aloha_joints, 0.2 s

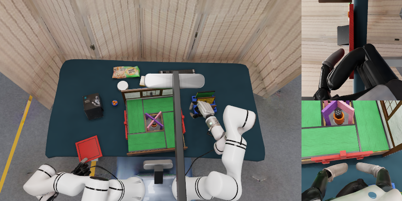R joints 79 -69 -37 -119 -32 84 24, 402 -212 173, 11 56 -82, 99 -6 8, 16, tips 14 96 114, 4 116 149, -8 77 94, -25 82 78, -43 75 77. L joints -13 -80 34 -58 106 57 -175, 169 414 4, 98 -22 0, 0 0 -100, 29, tips 19 94 118, 44 119 142, 34 76 79, 51 74 70, 61 80 51. Camera 15 45 1238, 40 -2 -92, -3 -100 1
[-0.235, -1.403, 0.586, -1.013, 1.848, 1.002, -3.061, 0.29, 0.019, 0.094, 0.118, 0.044, 0.119, 0.142, 0.034, 0.076, 0.079, 0.051, 0.074, 0.070, 0.061, 0.080, 0.051, 1.371, -1.207, -0.654, -2.084, -0.562, 1.470, 0.413, 0.15, 0.014, 0.096, 0.114, 0.004, 0.116, 0.149, -0.008, 0.077, 0.094, -0.025, 0.082, 0.078, -0.043, 0.075, 0.077]

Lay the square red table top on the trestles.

[-0.235, -1.403, 0.586, -1.013, 1.848, 1.002, -3.061, 0.00, 0.015, 0.098, 0.109, 0.043, 0.107, 0.137, 0.034, 0.076, 0.079, 0.051, 0.074, 0.070, 0.061, 0.080, 0.051, 1.371, -1.207, -0.654, -2.084, -0.562, 1.470, 0.413, 0.22, 0.014, 0.097, 0.114, 0.004, 0.115, 0.148, -0.008, 0.077, 0.094, -0.025, 0.082, 0.077, -0.043, 0.075, 0.077]
